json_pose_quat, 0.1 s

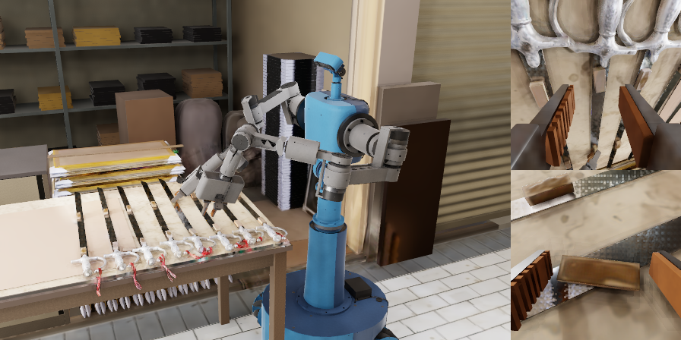R 620 -155 22, 68 -28 -68, -40 -92 -2, 58. L 582 223 112, 30 -31 -90, 95 5 30, 26. Camera 950 1673 806, -32 -88 -34, -94 35 0
{"right": {"position": [0.620, -0.155, 0.022], "rotation": [0.071, 0.896, -0.190, 0.396], "gripper": 0.058}, "left": {"position": [0.582, 0.223, 0.112], "rotation": [0.220, 0.689, 0.691, -0.003], "gripper": 0.026}}

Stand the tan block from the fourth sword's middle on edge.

{"right": {"position": [0.620, -0.154, 0.022], "rotation": [0.070, 0.896, -0.190, 0.395], "gripper": 0.049}, "left": {"rotation": [0.221, 0.689, 0.691, -0.004]}}
